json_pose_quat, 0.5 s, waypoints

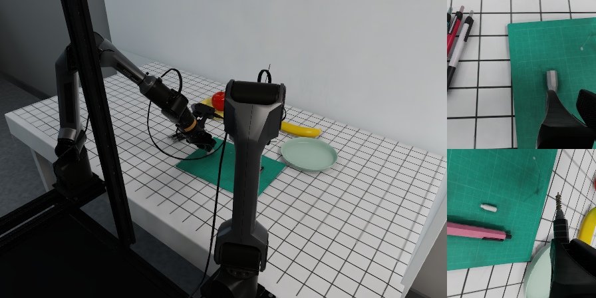R 392 -82 111, 48 32 -82, 77 28 56, 13. L 327 85 53, 55 -3 -83, -2 -100 2, 25. Camera -351 -530 668, 64 51 -56, 63 -78 1
{"right": {"position": [0.392, -0.082, 0.111], "rotation": [0.117, 0.530, 0.793, 0.278], "gripper": 0.013}, "left": {"position": [0.327, 0.085, 0.053], "rotation": [0.013, 0.957, -0.004, 0.288], "gripper": 0.025}}

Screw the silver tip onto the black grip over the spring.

{"right": {"gripper": 0.000}, "left": {"position": [0.349, 0.087, 0.022], "rotation": [-0.001, 0.956, 0.010, 0.292], "gripper": 0.026}}
